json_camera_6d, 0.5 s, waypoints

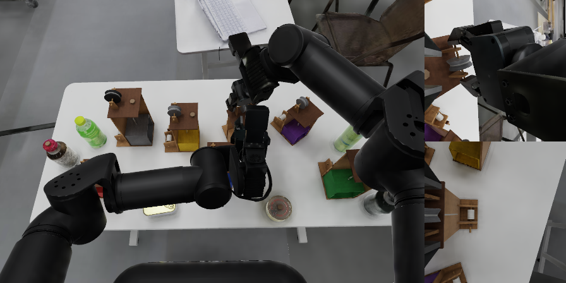R 89 -109 788, -6 22 97, 95 -28 13, 62. L 100 -51 739, 6 -59 80, 100 4 -5, 35. Camera 875, -2 -43 -90
{"right": {"position": [0.089, -0.109, 0.788], "rotation": [-0.304, -0.934, 0.189, 0.951, -0.284, 0.125], "gripper": 0.062}, "left": {"position": [0.100, -0.051, 0.739], "rotation": [0.009, -0.806, -0.592, 0.998, 0.045, -0.045], "gripper": 0.035}}

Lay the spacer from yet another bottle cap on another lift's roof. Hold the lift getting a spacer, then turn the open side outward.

{"right": {"position": [0.092, -0.116, 0.778], "rotation": [-0.511, -0.847, 0.148, 0.853, -0.479, 0.207], "gripper": 0.021}, "left": {"position": [0.045, -0.059, 0.712], "rotation": [0.007, -0.805, -0.594, 0.998, 0.043, -0.047], "gripper": 0.068}}
